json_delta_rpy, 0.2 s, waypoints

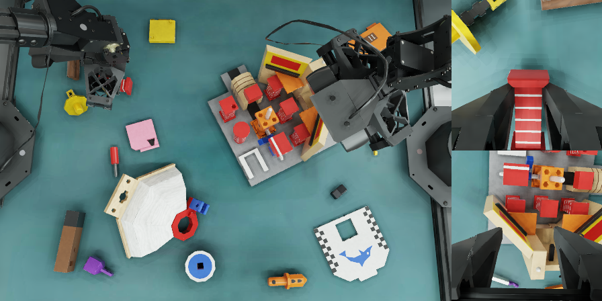R 22 -149 236, -2 34 -94, 84 51 16, 43. L 142 238 27, 0 28 -96, 100 -8 -2, 19. Camera -158 14 784, 21 -3 -98, 0 -100 3

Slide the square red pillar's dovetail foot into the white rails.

{"right": {"position": {"x": -18.8, "y": 58.3, "z": 15.2}, "rotation": {"roll": 2.0, "pitch": 0.9, "yaw": 1.0}}, "left": {"position": {"x": -10.8, "y": -11.3, "z": 29.4}, "rotation": {"roll": -2.2, "pitch": 3.3, "yaw": -0.7}, "grip": 0.00}}
